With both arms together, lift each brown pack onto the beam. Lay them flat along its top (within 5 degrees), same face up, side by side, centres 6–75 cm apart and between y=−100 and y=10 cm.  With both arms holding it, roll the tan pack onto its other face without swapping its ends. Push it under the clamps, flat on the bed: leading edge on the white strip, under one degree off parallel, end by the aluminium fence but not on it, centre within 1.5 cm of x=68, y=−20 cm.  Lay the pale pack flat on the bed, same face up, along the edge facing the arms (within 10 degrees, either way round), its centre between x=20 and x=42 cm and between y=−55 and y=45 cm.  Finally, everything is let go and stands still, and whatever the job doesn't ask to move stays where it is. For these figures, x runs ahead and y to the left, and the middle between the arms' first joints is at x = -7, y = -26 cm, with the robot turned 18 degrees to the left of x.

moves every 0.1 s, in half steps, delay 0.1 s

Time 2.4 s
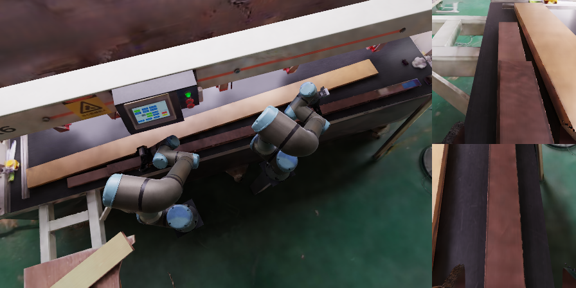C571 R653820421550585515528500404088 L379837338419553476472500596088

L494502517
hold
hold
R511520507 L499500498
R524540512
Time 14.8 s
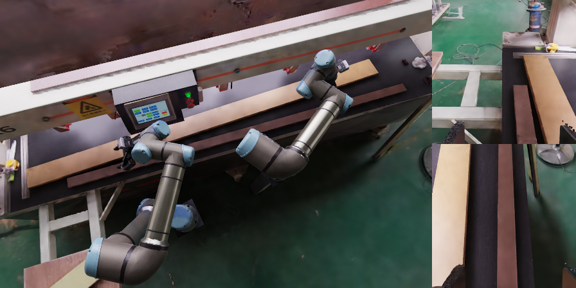C571 R651772422551585515529500404088 L385772322421557476471500596087

R507630497 L512646498
R507628497 L503648497
R506618498 L489646498499500498500
R504616499 L478644498
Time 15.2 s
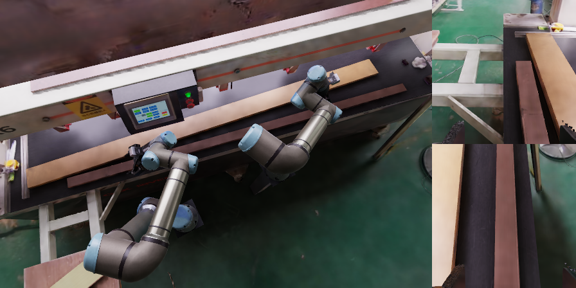C571 R653795422551585515529500404088 L386799322422558477471500596087

R502608499 L464642496
R502604499 L456640497501500497500
R502600499 L451640499
R500598500 L449638502
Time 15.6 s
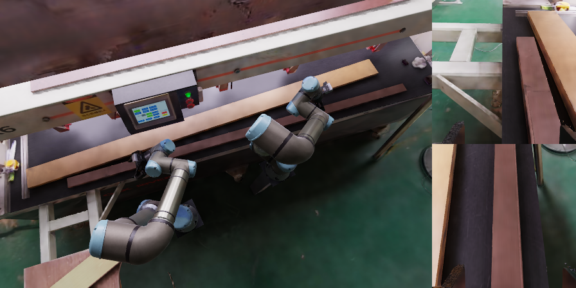C571 R653814422551585515529500404088 L379824322423560477471500596087

R500576500 L451610535
R500552500 L453580569
R500522500 L465542584
R500512500 L474524567
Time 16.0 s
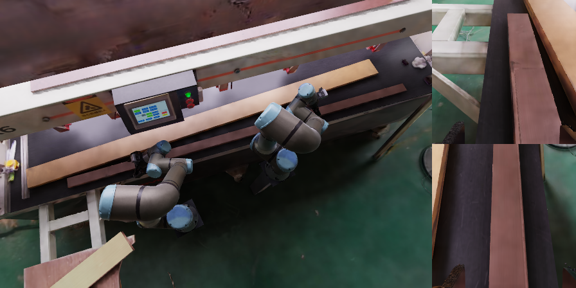C571 R653825422551585515529500404088 L371841332423560477471500596087

L488504537
L493502515
hold
hold
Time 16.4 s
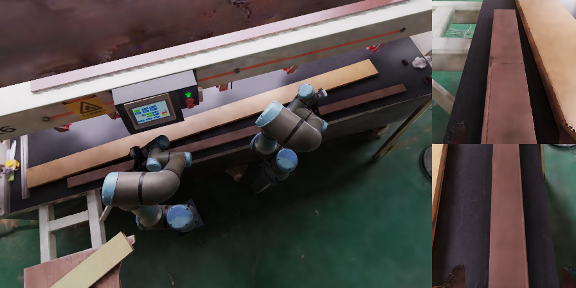C571 R653825422551585515529500404088 L370842336423560477471500596087

R512520504
R524540508 L499500498
R543568512 L500502496
R550580513 L500504496
R543576512 L501508497
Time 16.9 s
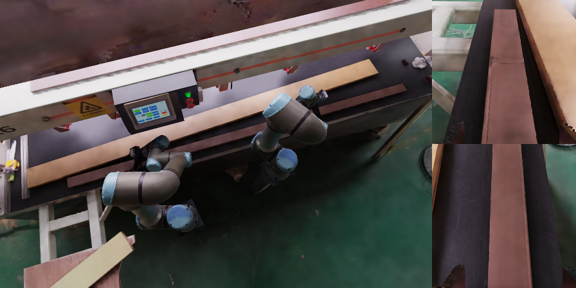C571 R659834424551585515529500404088 L370842336423559477471500596087

R529562508 L500512500
R517544504 L499518498
R514540503 L499520498
R510536503 L501522497
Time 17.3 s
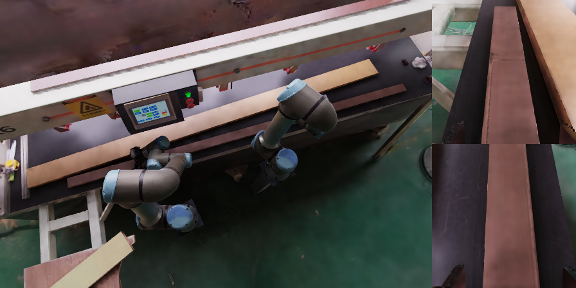C571 R664844425551585515529500404088 L370844336423559477471500596087

R507536502 L502524499
R504522500500500500460 L500516500500500500460
R502510499500500500460 L500508500500500500460
R500500500500500500460 L499500498500500500460
